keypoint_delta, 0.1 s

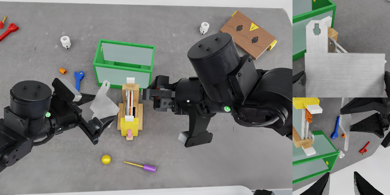R 35 424 231, -61 70 37, -79 -56 -25, 23. L -82 542 250, 70 51 51, 66 -18 -73, 82. Camera 704, 5 89 46, 100 -5 0

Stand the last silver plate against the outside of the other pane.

R501499499494497498502502500 L518482495496483488579451450
